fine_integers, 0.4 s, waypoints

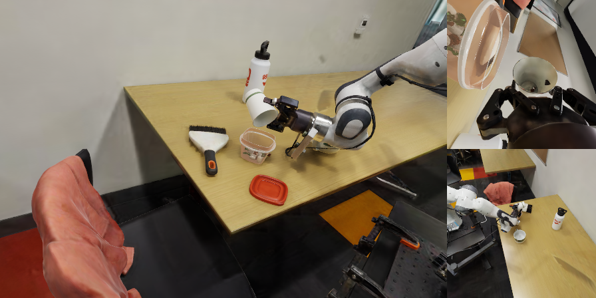R 657 -209 168, 86 50 10, -27 30 91, 78. Camera 257 552 544, 47 -69 -55, -75 -64 16
65682,-20877,16843,5154,15470,13404,7750

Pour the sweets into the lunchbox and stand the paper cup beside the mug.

69163,-22199,17187,12923,15994,16778,7746
